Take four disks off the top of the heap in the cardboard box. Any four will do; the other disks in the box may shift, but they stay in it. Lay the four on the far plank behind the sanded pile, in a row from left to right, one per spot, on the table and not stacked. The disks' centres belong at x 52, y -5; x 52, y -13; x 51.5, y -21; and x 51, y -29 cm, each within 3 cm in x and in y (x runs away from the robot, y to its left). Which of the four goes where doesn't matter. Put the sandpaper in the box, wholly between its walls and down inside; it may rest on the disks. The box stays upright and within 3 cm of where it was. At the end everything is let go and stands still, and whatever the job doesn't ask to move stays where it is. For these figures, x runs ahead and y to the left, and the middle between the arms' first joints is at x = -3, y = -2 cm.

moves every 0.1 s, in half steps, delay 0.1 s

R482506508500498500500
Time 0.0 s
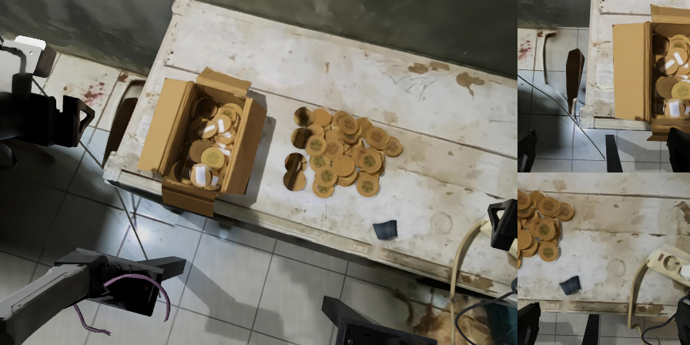C578 R598625262513587547597498477090 L424620301512586549598497480090

R465512515500496500500
R424526530498490501494
R396534541500488500494
R376538550502486499492
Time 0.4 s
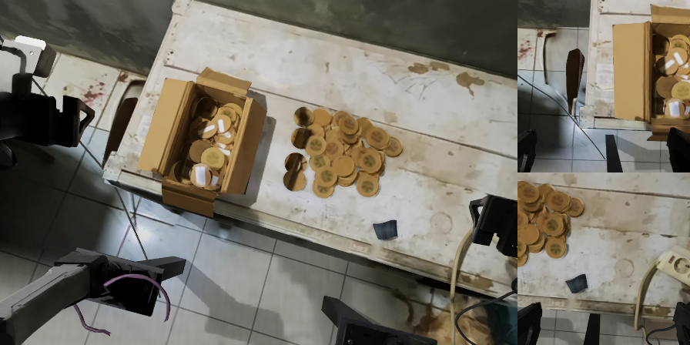C578 R590629265509589545599498484086 L424620301512586549598497480090

R373538555504490500495
R373538559504490500493
R374544566503490501495
R372550568500488500493
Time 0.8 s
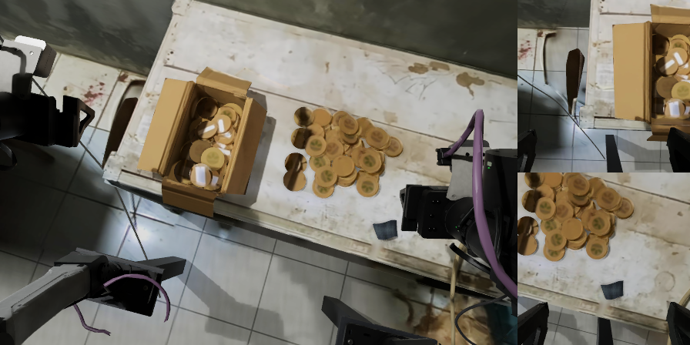C578 R568635271503589545600498499078 L424620301512586549598497480090

R370550567500484500495
R366546569503482501493
R362538570505480502495
R360528576508478503500
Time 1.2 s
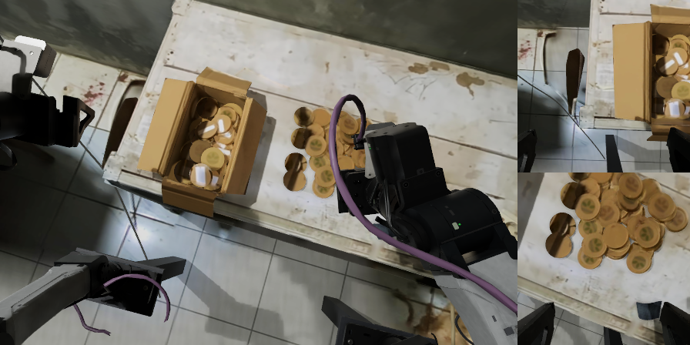C578 R543648281497592540599497515069 L424620301512586549598497480090

R358524574507476506500
R355528573506476504500
R354532570504474505500
R350534567502474506500
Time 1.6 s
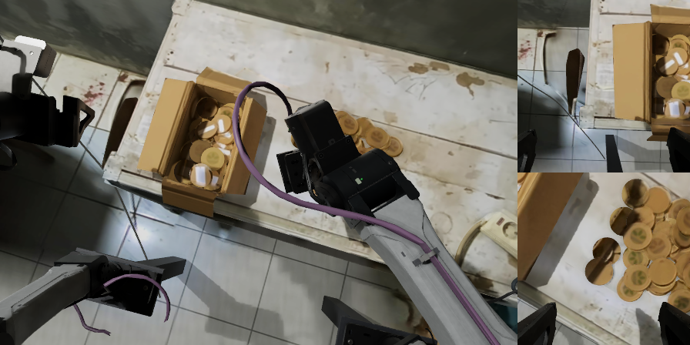C578 R519655291491592539595497530068 L424620301512586549598497480090

R350536562500472504500
R353536559500474504500
R357538551496474502500
R376538536496476500500
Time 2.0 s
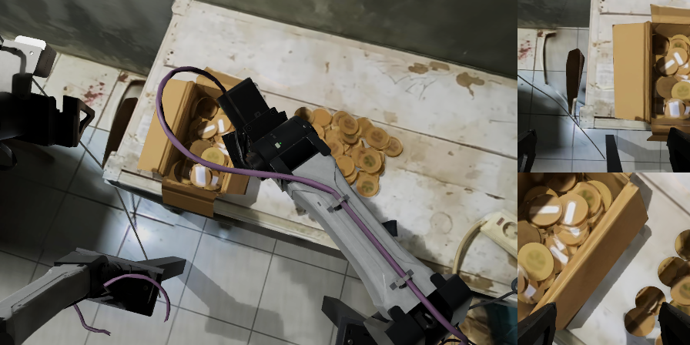C578 R494661304484590539591498541068 L424620301512586549598497480090

R396538526496480500500
R430534508497484499500
R449528502501488502500
R474520494497492499500
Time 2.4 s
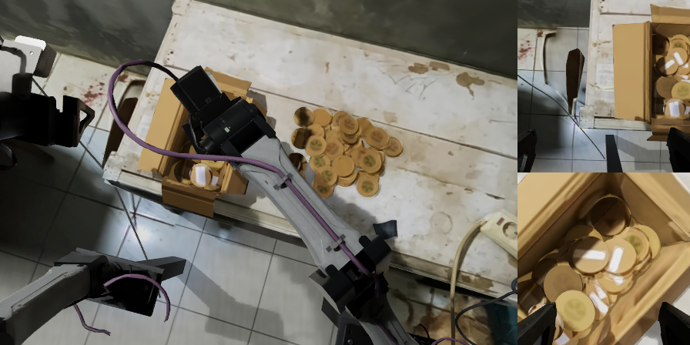C578 R477666310478589539587500549068 L424620301512586549598497480090

R483510496498494501500
R488508498
R494512492
R495512493
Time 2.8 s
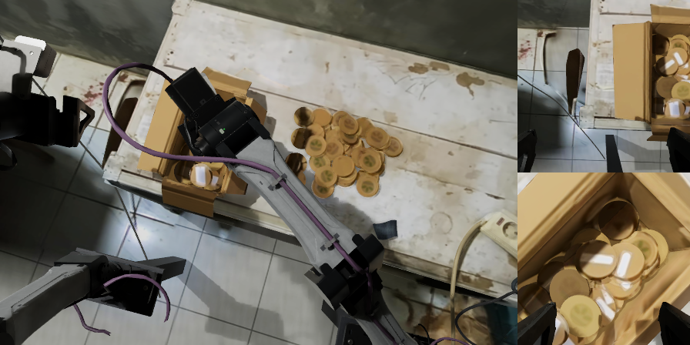C578 R474666311477589540586500551068 L424620301512586549598497480090

R495512493
R495512493
R498508494
R496502495
R497498497
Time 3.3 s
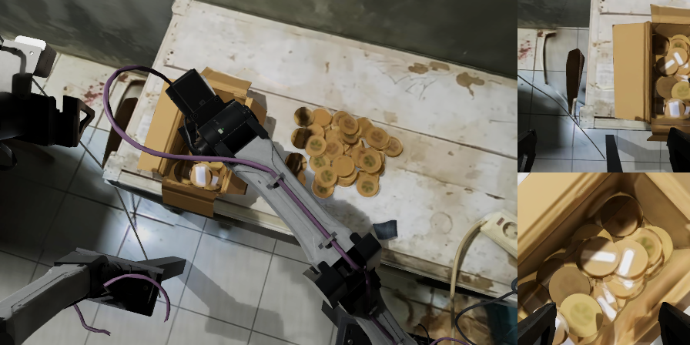C578 R474668310477590538586500552068 L424620301512586549598497480090

hold
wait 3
R490518508506500498500
R479538517509502496500
R470564526515502494500
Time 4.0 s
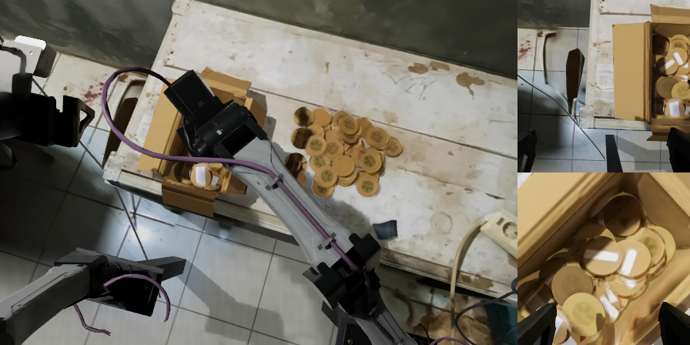C578 R473668310476589538585500552068 L424620301512586549598497480090

R469582530517502493500
R476578530517504493500
R484558535516504496500
R488540538513504501500
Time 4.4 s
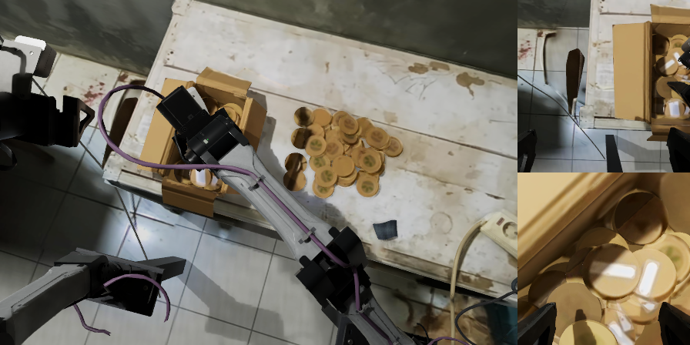C578 R469680311479589541585495553068 L424620301512586549598497480090

R492532532511504500500
R496526528509504501500
R497520525507504501500
R498506522507504501500
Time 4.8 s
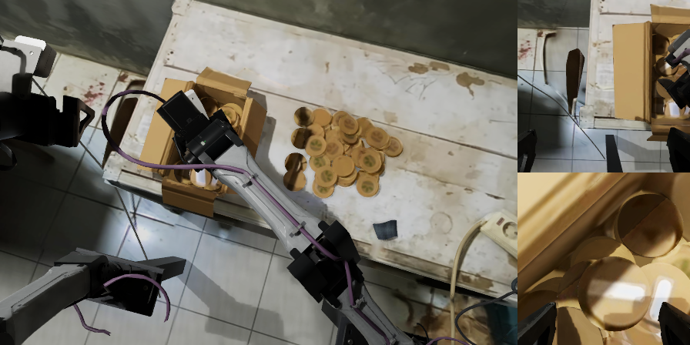C578 R467686313480588543585493553068 L424620301512586549598497480090

R500506522507504501500
R500508522507504501500
R502514521506504500500
R502518521506504500500
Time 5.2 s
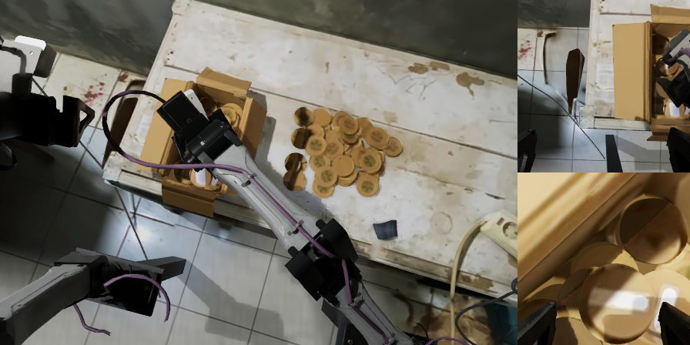C578 R466687314479587544585494553068 L424620301512586549598497480090

R504516520
R505506517504502500500
R507502517
R506502515
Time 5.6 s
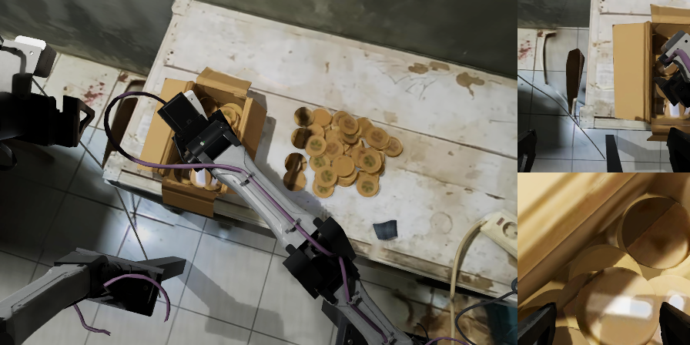C578 R466689315479587544585493553068 L424620301512586549598497480090

R504502514
R505502513
R505502511
R506500508
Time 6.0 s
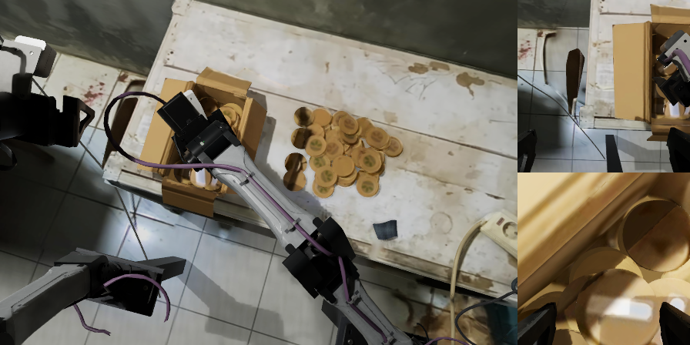C578 R466690315479587545585493553068 L424620301512586549598497480090

R505502507
R504502505
R503502503
hold
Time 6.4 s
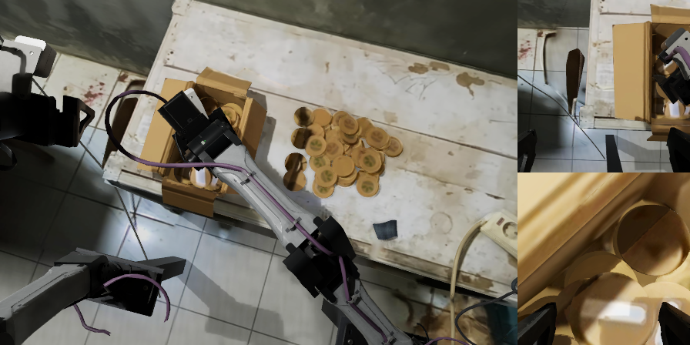C578 R466689317479586546585493552068 L424620301512586549598497480090

hold
hold
hold
R501500497500500500495
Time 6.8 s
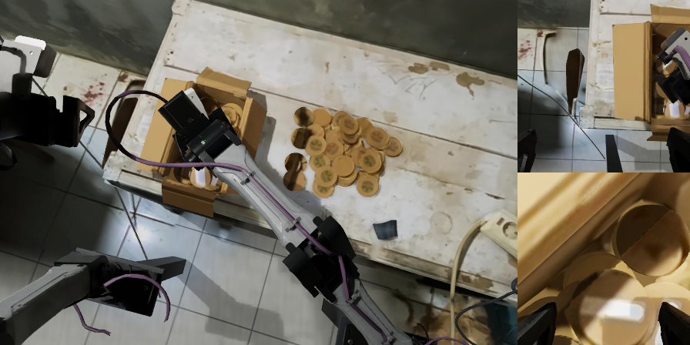C578 R466690317479586546585492552068 L424620301512586549598497480090

R501500497500500500495
R501500497500500500491
R501500497500500500491
R501500497500500500491
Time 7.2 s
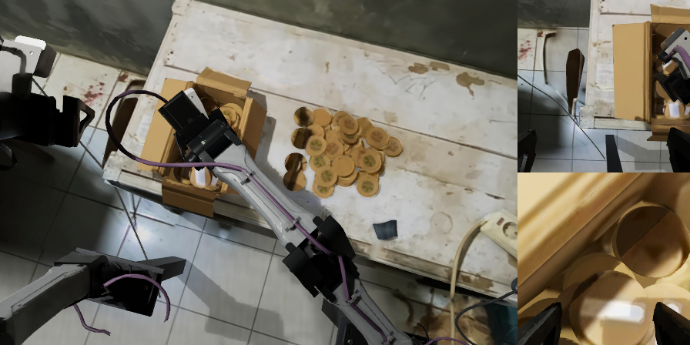C578 R466690317479586546585493552061 L424620301512586549598497480090

R502500495499500498491
R504498494497500499491
R504498494497500499492
R503498492497500499495
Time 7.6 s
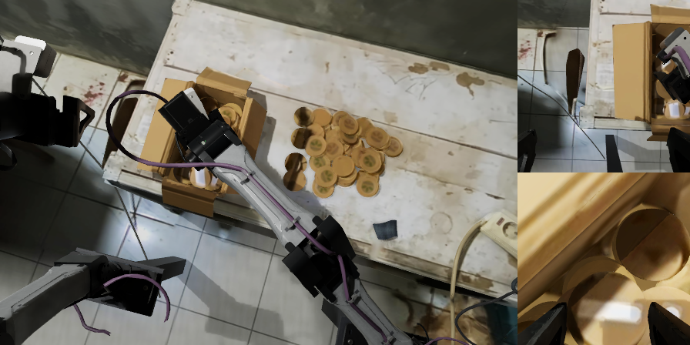C578 R466690317479586547585492552053 L424620301512586549598497480090

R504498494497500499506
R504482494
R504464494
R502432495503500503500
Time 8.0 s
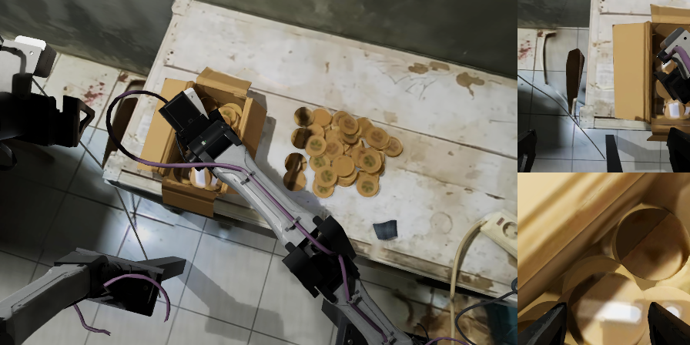C578 R466690317480586546585492552053 L424620301512586549598497480090

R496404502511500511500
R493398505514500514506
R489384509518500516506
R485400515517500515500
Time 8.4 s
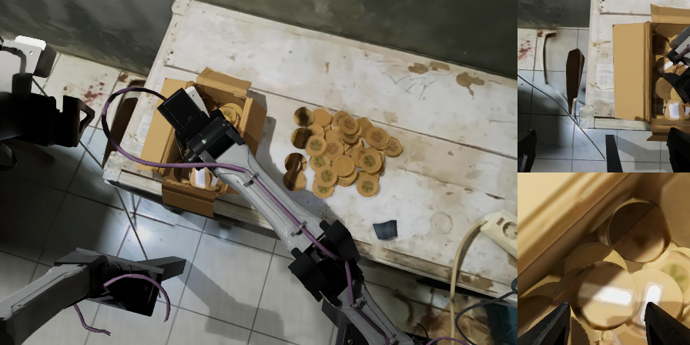C578 R468683315480587546585492552048 L424620301512586549598497480090

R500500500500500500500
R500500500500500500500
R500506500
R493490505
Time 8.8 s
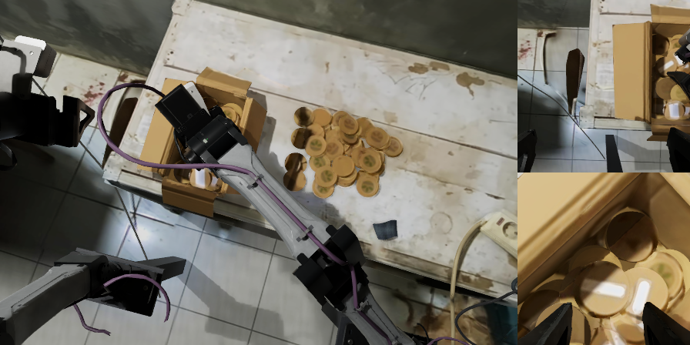C578 R468679314480586546585492552046 L424620301512586549598497480090

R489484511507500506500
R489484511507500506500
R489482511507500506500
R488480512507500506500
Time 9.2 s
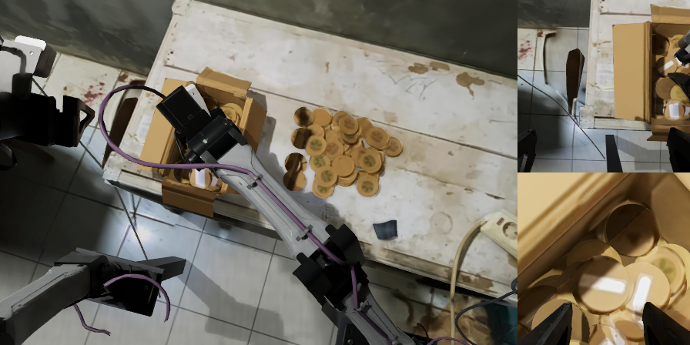C578 R469680314481587545585492552046 L424620301512586549598497480090

R488480512507500506500
R484496513506500508516
R484518513504498509516
R487526510501498508510
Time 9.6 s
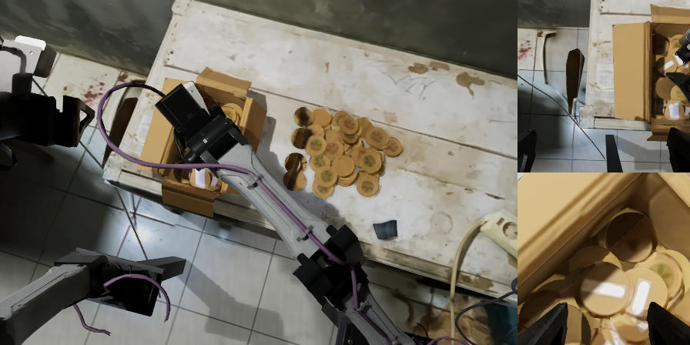C578 R468679315479586547585492552057 L424620301512586549598497480090

R490534506499498507506
R488524512499498507505
R488524514500498506500
R489528511
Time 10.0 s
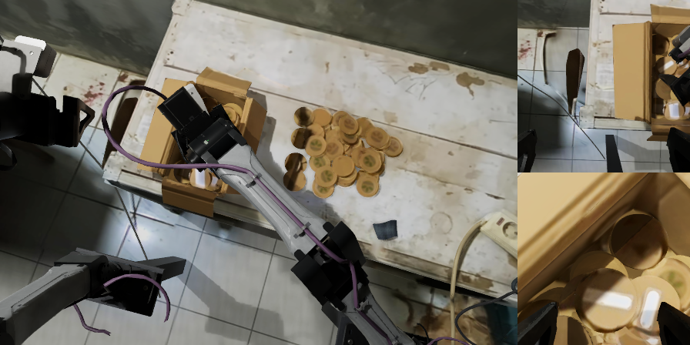C578 R467682316477585547585494552066 L424620301512586549598497480090

R490534508
R492542508
R494550507
R494552507
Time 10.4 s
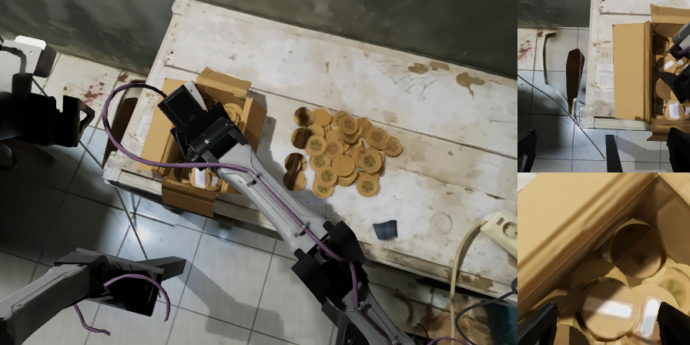C578 R466682317475584549585495552066 L424620301512586549598497480090

R494544507
R493532505
R493524505
R494522502
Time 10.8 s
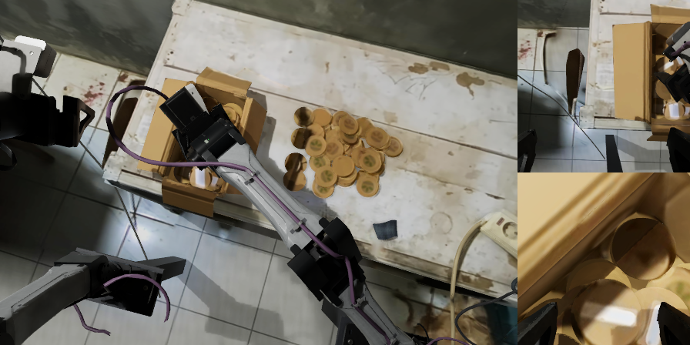C578 R466686318476584548585495552066 L424620301512586549598497480090

R494522502
R496524502
R496522502
R498518501
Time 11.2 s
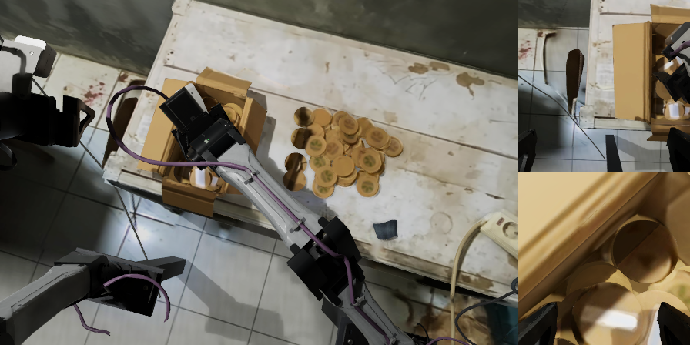C578 R465687318476584548585495552066 L424620301512586549598497480090

R500510500
hold
R500496500
hold
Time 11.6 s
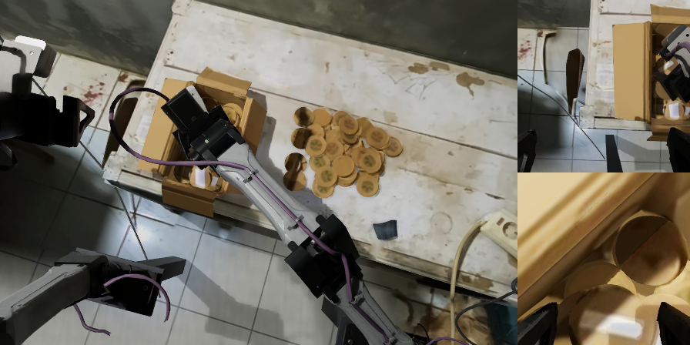C578 R465689318476585547585495553066 L424620301512586549598497480090

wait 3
R507500495
R510502492
R510498492
R511496489
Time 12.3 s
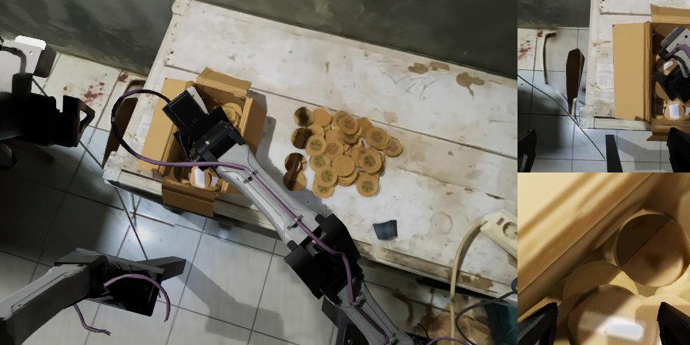C578 R465690318475584548585495553066 L424620301512586549598497480090

R512502488
R512502488
R512502488
R512502488495502498500
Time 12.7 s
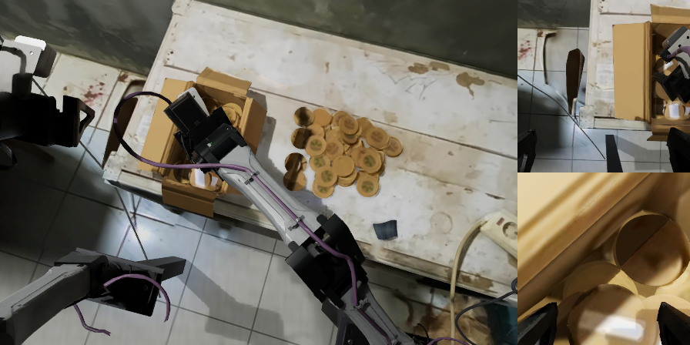C578 R465690318474583549585495553066 L424620301512586549598497480090

R512502488495502498500
R512502488494502496500
R514502488494502496500
R512502488494502496500
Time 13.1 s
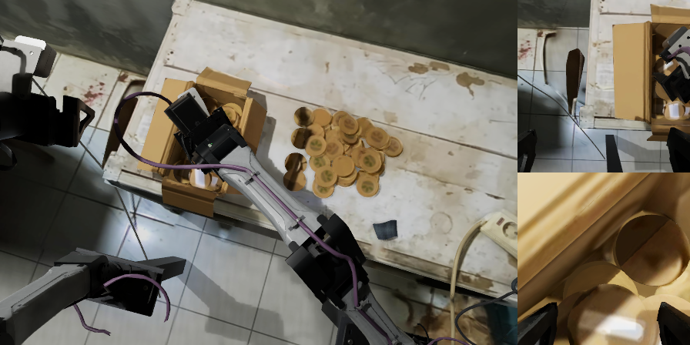C578 R465690318474583549585496553066 L424620301512586549598497480090

R512502488494502496500
R510504492495502498500
R506504493
R505504496
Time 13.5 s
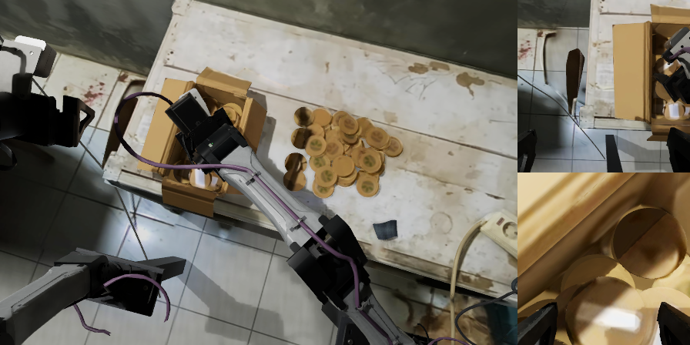C578 R466689317475584548585495553066 L424620301512586549598497480090

R503504497
R501504497
R501504497
R502504499
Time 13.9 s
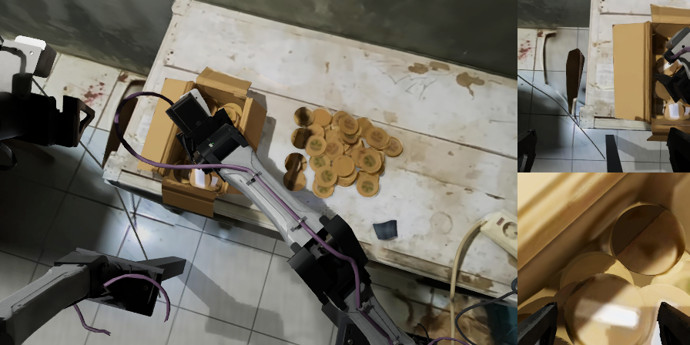C578 R467689317475584548585495552066 L424620301512586549598497480090

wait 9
R500502500499500498495
R500504500499500498495
R497502499500500500491
R496500500500498500491
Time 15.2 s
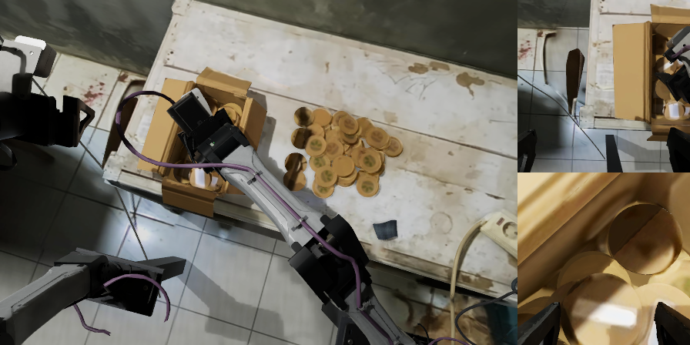C578 R467689317475584548585496552061 L424620301512586549598497480090

R495500498500498500491
R492502497500498500491
R493500499500498500491
R493500499500498500495
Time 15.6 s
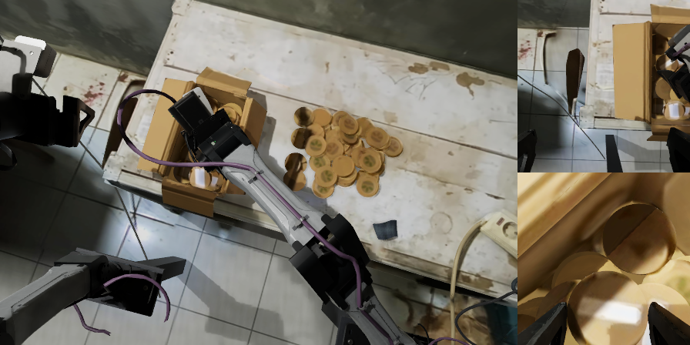C578 R468689318476584548586495551053 L424620301512586549598497480090

R495502498500498500495
R493486503503498501495
R493468503503498501506
R493434505
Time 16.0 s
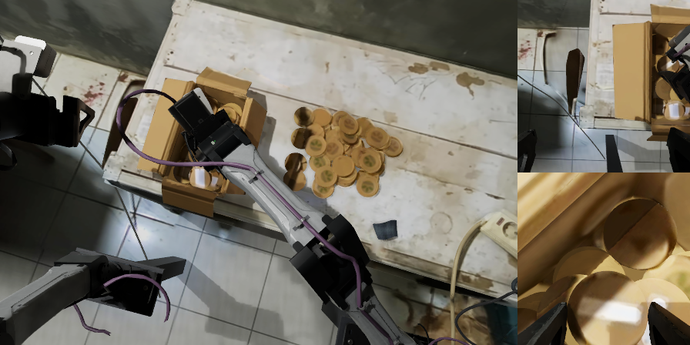C578 R469689317476586546585496552053 L424620301512586549598497480090

R492404508506500504500
R491394510509500507500
R496404506512500508500
R499444503508500503500
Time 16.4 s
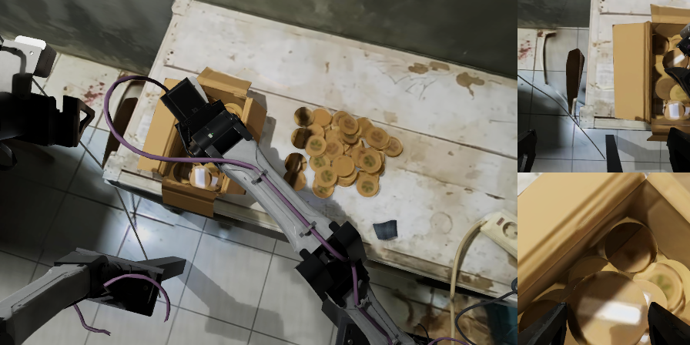C578 R468677317475585547585497552053 L424620301512586549598497480090

R501468502505500502500
R494462507509500505500
R490460513512500508500
R488458514512500508500
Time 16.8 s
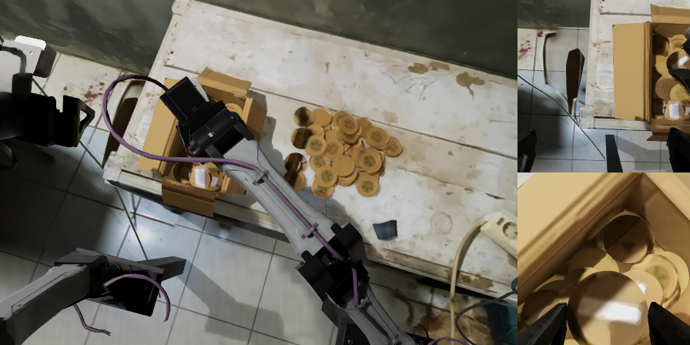C578 R469677316477586544585496552053 L424620301512586549598497480090

R489458515512500508500
R489458515512500508500
R488460514512500508500
R489466511509500507500
R492470508509500505500
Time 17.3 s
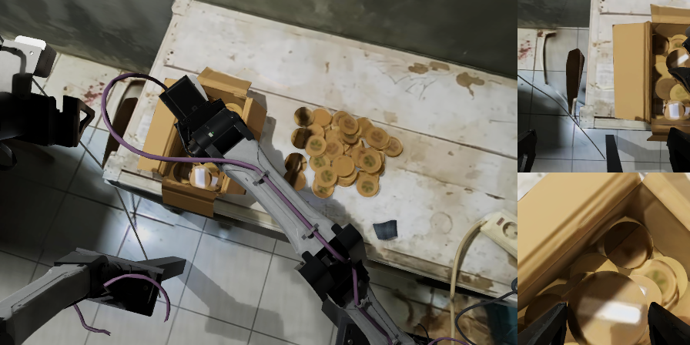C578 R468675317475585546585497552053 L424620301512586549598497480090

R495476504506500504500
R499482503
R503494501
R504508500
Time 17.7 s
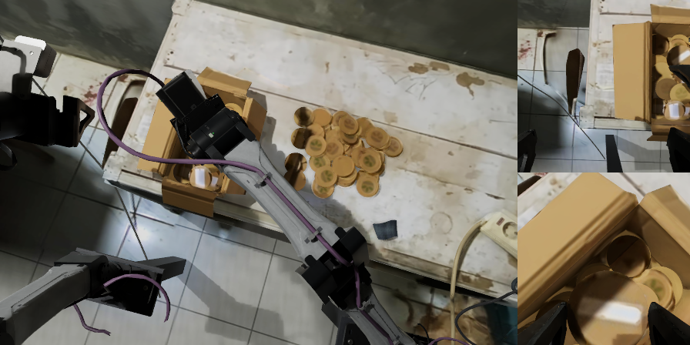C578 R467671317472583549585497552053 L424620301512586549598497480090

R506518498
R506522498496500495500
R506520498
R504514498
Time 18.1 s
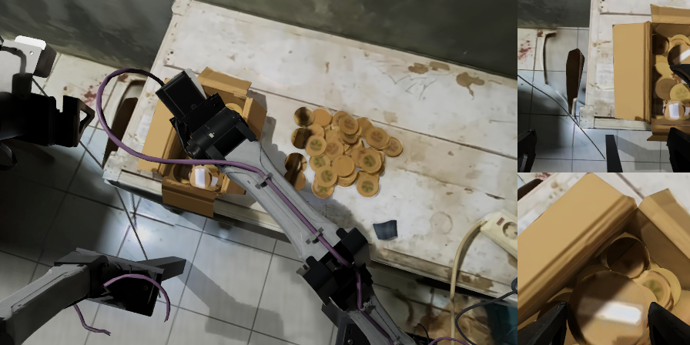C578 R467670318472582550585498552053 L424620301512586549598497480090

R504514498
R504514498
R504514498
R504514498
R504512498
R502512499
R502512499
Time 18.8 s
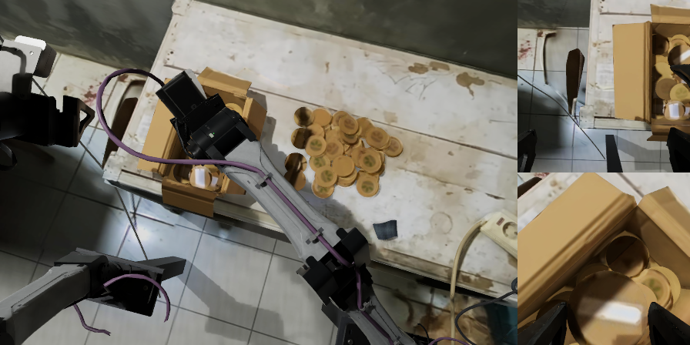C578 R467670317472582549585497552053 L424620301512586549598497480090

R519510505
R535508511499502498500
R573496524500506500500
R601452545508508508500
R624414563515512515500
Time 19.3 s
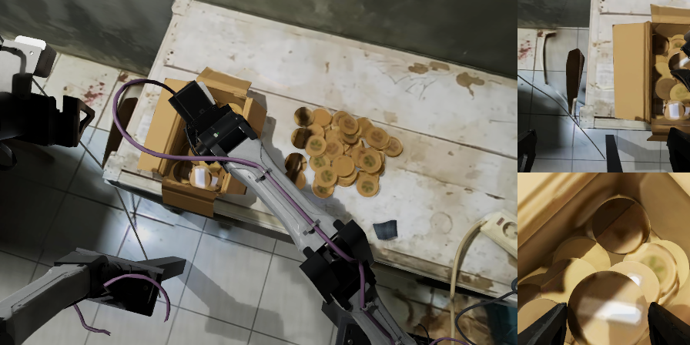C578 R475682316480588542586495551053 L424620301512586549598497480090

R630400574519512520500
R641422569516514513500
R636446560511512511500
R627458551508508510500
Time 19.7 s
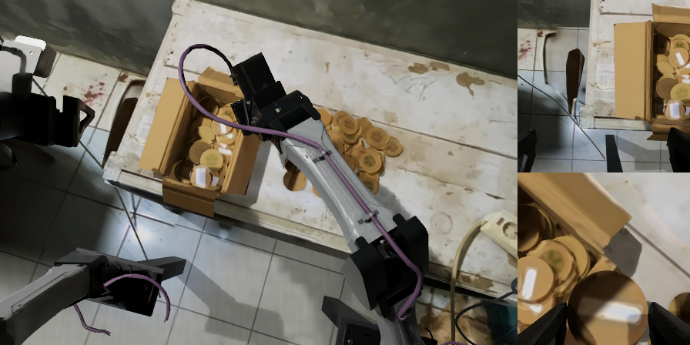C578 R501675326483586548591496540053 L424620301512586549598497480090

R622458549509506511500
R622450549511506511500
R625444550513508510500
R629452550513508510500
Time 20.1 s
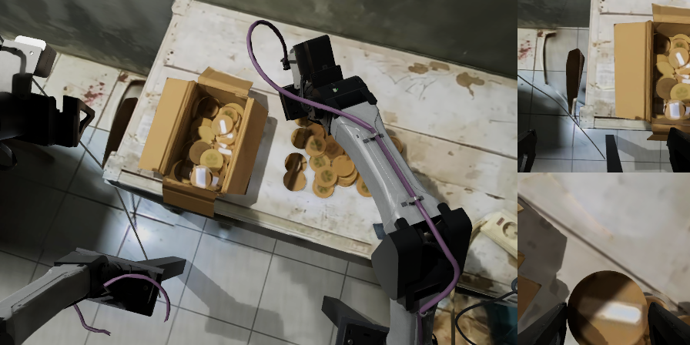C578 R524676334486587547595498532053 L424620301512586549598497480090

R629460550513506510500
R608498546512502508500
R587536542512500508500
R545576531509496507500
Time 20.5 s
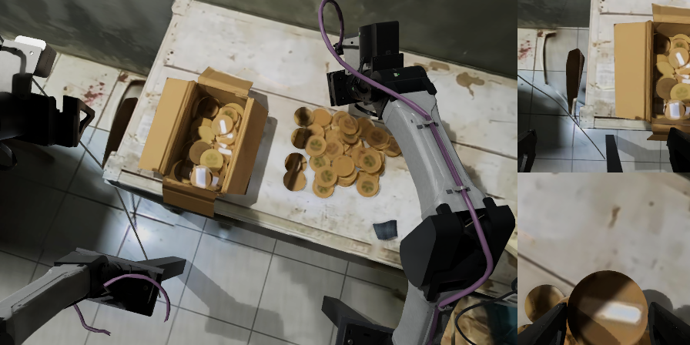C578 R549675340489586550597499523053 L424620301512586549598497480090

R512612519505492507500
R488612514504490505500
R484590518509492505500
R486552523513494505500
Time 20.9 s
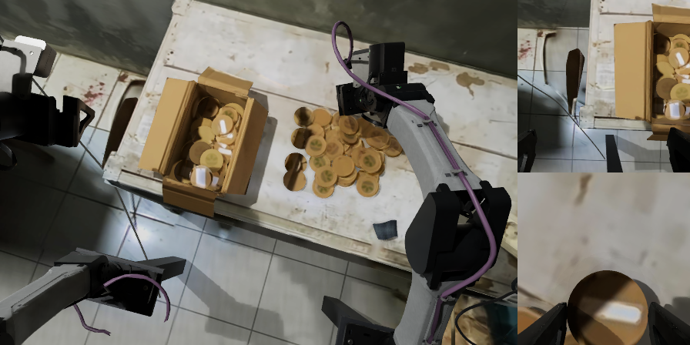C578 R555694340489587548597501523053 L424620301512586549598497480090

R485528526515494505500
R485514521513494505500
R486516512509494505500
R488514507504494505500
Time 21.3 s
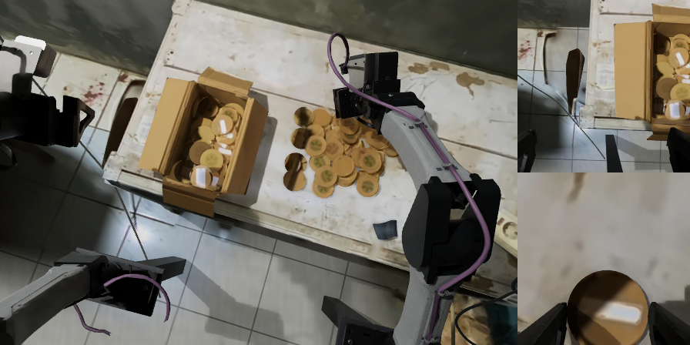C578 R554698343488585552597500523053 L424620301512586549598497480090

R488514503502494504500
R489514500502496504514
R489514500500496504512
R489514500500496504508
